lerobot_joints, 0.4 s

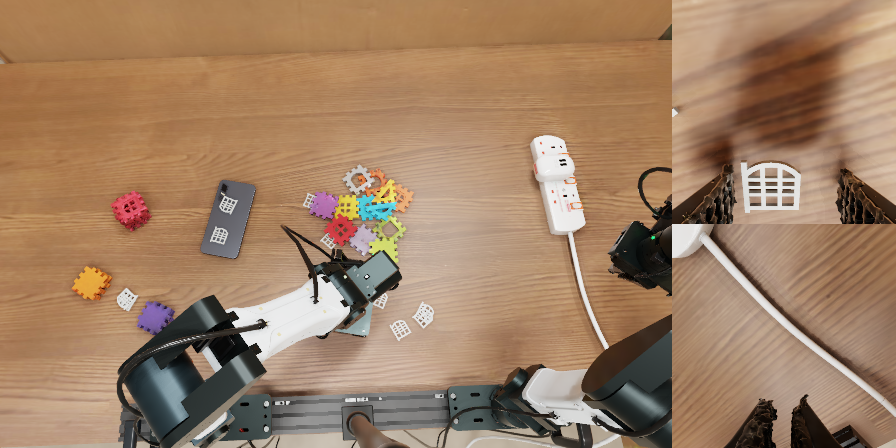R joints -42 90 70 -71 0 -1, 202 -427 144, -1 1 -100, -67 -75 0, 6. L joints -55 100 50 -38 0 -43, 161 27 18, 2 -2 -100, -20 -98 2, 47. Camera 33 32 908, 33 0 -94, -4 -100 -1
{"right_j1.pos": -42.4, "right_j2.pos": 90.0, "right_j3.pos": 70.5, "right_j4.pos": -71.4, "right_j5.pos": -0.1, "right_j6.pos": -0.7, "right_grip.pos": 7, "left_j1.pos": -54.6, "left_j2.pos": 99.9, "left_j3.pos": 49.9, "left_j4.pos": -38.4, "left_j5.pos": -0.4, "left_j6.pos": -43.3, "left_grip.pos": 55}

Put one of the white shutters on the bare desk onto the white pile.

{"right_j1.pos": -42.4, "right_j2.pos": 90.0, "right_j3.pos": 70.5, "right_j4.pos": -71.4, "right_j5.pos": -0.1, "right_j6.pos": -0.7, "right_grip.pos": 6, "left_j1.pos": -54.7, "left_j2.pos": 100.0, "left_j3.pos": 47.7, "left_j4.pos": -37.7, "left_j5.pos": -0.2, "left_j6.pos": -43.3, "left_grip.pos": 53}
